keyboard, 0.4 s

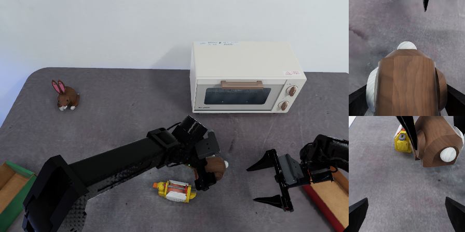R 231 666 273, -87 50 0, 0 0 100, 87. L 112 666 325, 60 79 10, 17 0 -99, 74. Camera 739, 1 79 62, 100 -1 0

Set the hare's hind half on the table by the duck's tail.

L> d20 f15 s32 e5 x41
